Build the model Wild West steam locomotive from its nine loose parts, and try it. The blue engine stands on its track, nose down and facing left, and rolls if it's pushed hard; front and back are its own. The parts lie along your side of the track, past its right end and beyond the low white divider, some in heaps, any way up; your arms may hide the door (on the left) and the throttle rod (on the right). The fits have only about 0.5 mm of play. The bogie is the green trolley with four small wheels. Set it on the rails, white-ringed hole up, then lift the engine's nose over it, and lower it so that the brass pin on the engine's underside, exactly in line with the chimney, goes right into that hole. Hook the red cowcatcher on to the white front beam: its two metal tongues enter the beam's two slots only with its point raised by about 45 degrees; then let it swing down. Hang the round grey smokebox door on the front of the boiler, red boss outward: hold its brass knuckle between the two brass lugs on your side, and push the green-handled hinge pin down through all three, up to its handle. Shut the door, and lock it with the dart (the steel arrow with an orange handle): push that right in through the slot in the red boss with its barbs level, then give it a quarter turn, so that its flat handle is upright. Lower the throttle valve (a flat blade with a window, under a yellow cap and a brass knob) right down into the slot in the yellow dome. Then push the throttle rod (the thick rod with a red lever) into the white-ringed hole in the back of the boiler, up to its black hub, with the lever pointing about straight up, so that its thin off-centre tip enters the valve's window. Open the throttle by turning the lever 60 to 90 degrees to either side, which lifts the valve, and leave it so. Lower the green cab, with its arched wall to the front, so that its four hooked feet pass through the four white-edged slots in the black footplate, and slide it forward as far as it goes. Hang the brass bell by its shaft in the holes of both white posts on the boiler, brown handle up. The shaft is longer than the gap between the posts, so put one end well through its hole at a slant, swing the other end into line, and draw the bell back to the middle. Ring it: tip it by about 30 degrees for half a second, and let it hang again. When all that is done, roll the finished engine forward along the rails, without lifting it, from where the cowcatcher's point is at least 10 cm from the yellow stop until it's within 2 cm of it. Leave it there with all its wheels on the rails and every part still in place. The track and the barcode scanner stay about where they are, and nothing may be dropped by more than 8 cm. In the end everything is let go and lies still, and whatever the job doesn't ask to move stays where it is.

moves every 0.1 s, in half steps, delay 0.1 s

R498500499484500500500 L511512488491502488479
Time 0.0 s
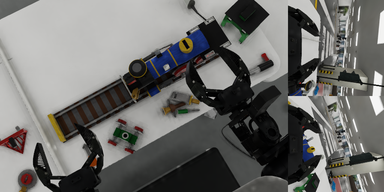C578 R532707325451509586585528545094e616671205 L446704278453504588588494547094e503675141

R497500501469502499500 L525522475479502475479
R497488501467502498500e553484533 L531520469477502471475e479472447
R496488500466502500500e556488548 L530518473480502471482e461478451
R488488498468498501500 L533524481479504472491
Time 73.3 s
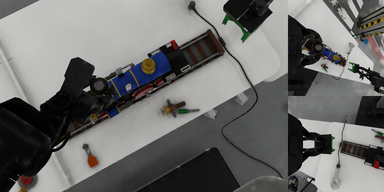C578 R573734362512599508432502573022e612616306 L473725306530582550586500449049e419637205

R428410470503504504490
R426414469503506504490
R425418466501506503490
R429438468501504503490e488492505
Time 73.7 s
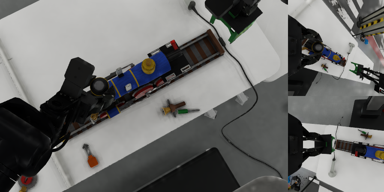C578 R560718355511599507436502577022e612611306 L473725306530582550586500449049e419637205

R429456471501502503490e482500508
R435470465499504502490
R435480465
R432486465502502501490
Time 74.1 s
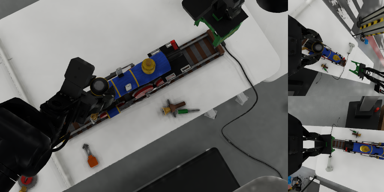C578 R547711349511599507438501578022e607609308 L473725306530582550586500449049e419637205

R432490465502504501490
R431496464500504500490
R432498465500504500490
R438498468501504503490
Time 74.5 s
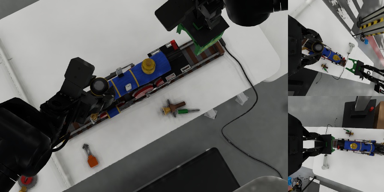C578 R534710341512599507441501581022e597610310 L473725306530582550586500449049e419637205

R459498480
R469500478500504500490
R472500476500508500490
R470498475500508500490
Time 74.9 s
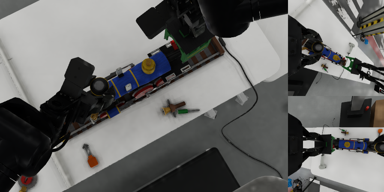C578 R527710337511599507445501583022e590611312 L473725306530582550586500449049e419637205

R477498480500506500490
R479500484501504503490e488514500
R486500488e493514501
R487500486500502500490
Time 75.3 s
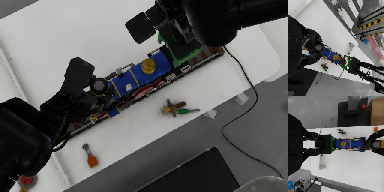C578 R523710334511599507448500585022e587613312 L473725306530582550586500449049e419637205

R486498488500504500490
R486498488
R487500491500502500490
R491500495
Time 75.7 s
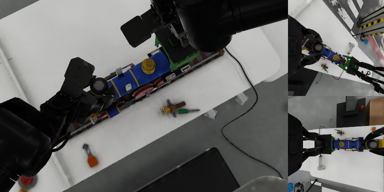C578 R521710331512599506450501586022e585614312 L473725306530582550586500449049e419637205

R496498498
hold
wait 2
R497504501
R496510503501502503490
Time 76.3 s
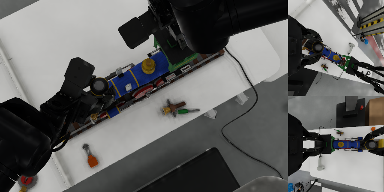C578 R521710331511599506450500586022e584614312 L473725306530582550586500449049e419637205

R499510502
R502506501
R501504503
R501506503
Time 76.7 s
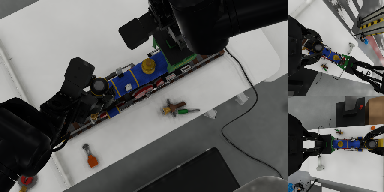C578 R520711331511599506450500587022e584615312 L473725306530582550586500449049e419637205

R499510502
R500512500
R498514499
R497512501
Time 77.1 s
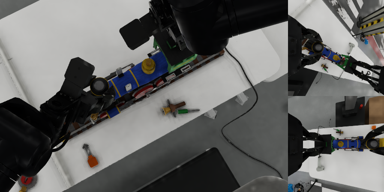C578 R521714331511599506451500587022e584617312 L473725306530582550586500449049e419637205

R497512501
R497512501
R498512499
R497512501
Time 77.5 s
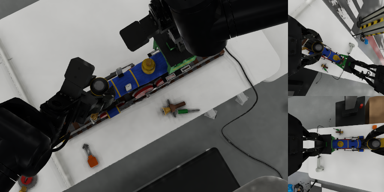C578 R521716331511599506451500587022e584618312 L473725306530582550586500449049e419637205

R497514501
R497512501
R498512499
R497514501
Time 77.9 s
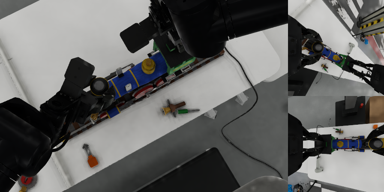C578 R521718331511599506451500587022e583620311 L473725306530582550586500449049e419637205

R498512499
R498512499
R497514501
R497512501
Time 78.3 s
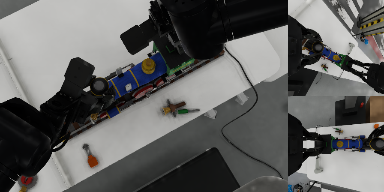C578 R521721331511599506451500587022e583621311 L473725306530582550586500449049e419637205

R499512502
R497514501
R498512499
R498512499
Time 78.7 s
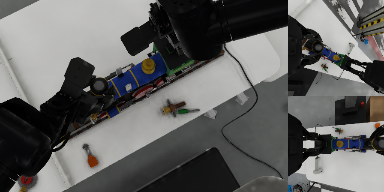C578 R521724331511599506451500587022e582623311 L473725306530582550586500449049e419637205

R497514501
R497514501
R497512501e491500500
R497512501e491500500
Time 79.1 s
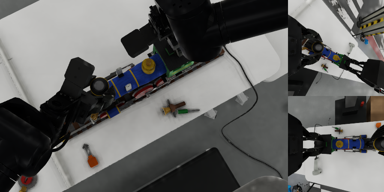C578 R521726331510599506451500587022e582624311 L473725306530582550586500449049e419637205

R499510502
R499506502
hold
hold
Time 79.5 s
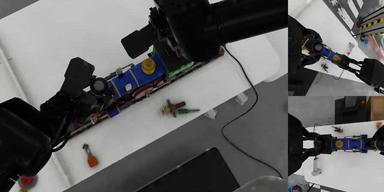C578 R521728331511599506451500587022e581624311 L473725306530582550586500449049e419637205

hold
R499500502500500500514
R499500502500500500512
R500500500500500500510
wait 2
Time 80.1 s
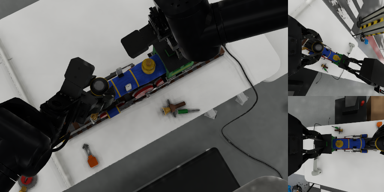C578 R521728332511599506451500587032e581623311 L473725306530582550586500449049e419637205

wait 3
R501478498
R503456499
R527458513496500511500
R555470521489500521500
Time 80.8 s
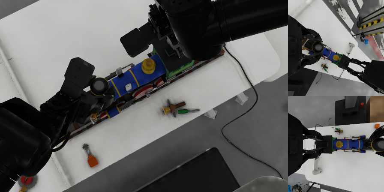C578 R521722331507600504449500586032e587621311 L473725306530582550586500449049e419637205

R567478523487504520500
R557504513489502521540
R555532503487500525540
R558542498487502520534
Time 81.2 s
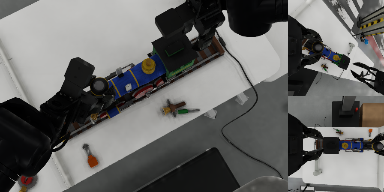C578 R533722334490599495449499586059e606620307 L473725306530582550586500449049e419637205

R538550514489504517517
R512560525488502518507
R511568534488502518500
R513546523493502510500
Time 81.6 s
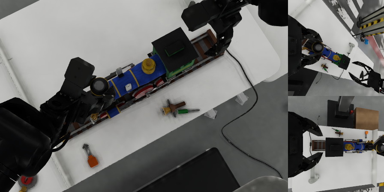C578 R537733337475596486449500586076e613625304 L473725306530582550586500449049e419637205

R504550514493502508500
R487560511493500512500
R499568511493502508500
R493556501
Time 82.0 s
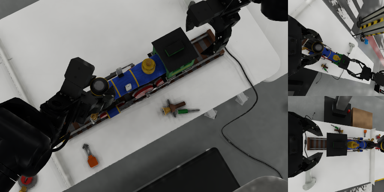C578 R536744340469593482449500586076e609632304 L473725306530582550586500449049e419637205

R485546494
R481536489e481532494
R489528492e488526493
R490516493
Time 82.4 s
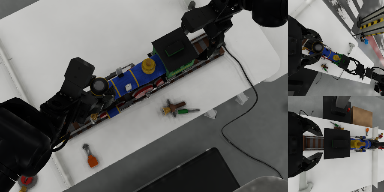C578 R532752338468593482449500586076e604637304 L473725306530582550586500449049e419637205

R491506495
R489500496
R488500493
R486500492
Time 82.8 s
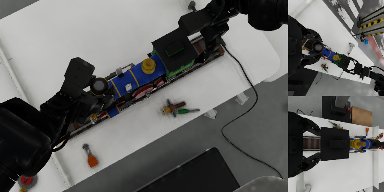C578 R530753337469593482450500587076e603638304 L473725306530582550586500449049e419637205

R486498492
R485498494
R485498494
R490498497
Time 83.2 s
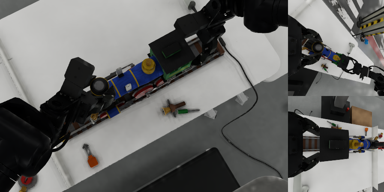C578 R528753335469593482450500587076e602639304 L473725306530582550586500449049e419637205

R494498499
R494498499
R494498499
R494498499
R494498499
R494498499
R496498500
R496498500
R496498500
R515492510
R534488521
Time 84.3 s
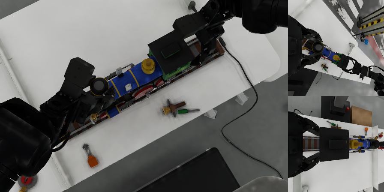C578 R528752335469593481450500586076e604638304 L473725306530582550586500449049e419637205

R550462529499502502500
R560442532
R548454496500506504492
R536478454497508510492
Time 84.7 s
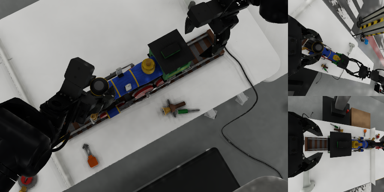C578 R536743339465592482451499587075e611634303 L473725306530582550586500449049e419637205

R530498457495504504493
R525518459496502503476
R520530447498504504478
R529538434495506502483
